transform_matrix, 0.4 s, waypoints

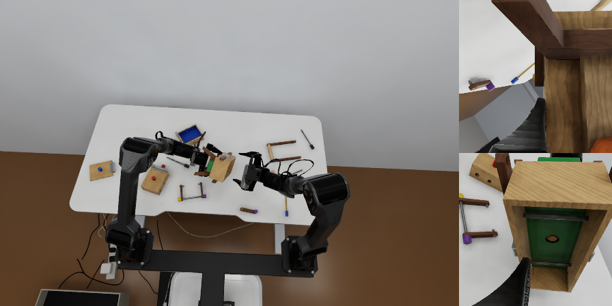R 296 -68 242, 45 76 -47, 84 -17 52, 98. L 356 13 140, 1 -90 -44, 78 -27 57, 84. Camera -146 -27 1200, 47 0 -89, 5 -100 2
right matrix: -0.315 0.838 0.446 0.296 0.623 -0.172 0.763 -0.068 0.716 0.518 -0.468 0.242; gripper: 0.098
left matrix: 0.627 0.779 0.006 0.356 0.345 -0.271 -0.899 0.013 -0.698 0.566 -0.439 0.140; gripper: 0.084

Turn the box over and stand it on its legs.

right matrix: -0.379 0.838 0.393 0.298 0.530 -0.152 0.834 -0.047 0.759 0.525 -0.386 0.248; gripper: 0.099
left matrix: 0.549 0.835 0.046 0.358 0.328 -0.164 -0.931 0.010 -0.769 0.526 -0.363 0.172; gripper: 0.042
